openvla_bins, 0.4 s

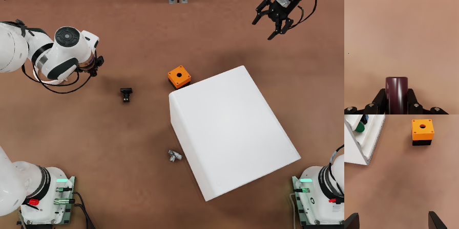R 357 -332 1004, -46 61 65, -55 -77 33, 89. L -354 -202 1101, -10 9 99, 94 -33 12, 31. Camera 1019, -2 -38 -93

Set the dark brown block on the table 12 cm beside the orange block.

128 128 128 128 128 128 255 174 128 124 118 143 169 0
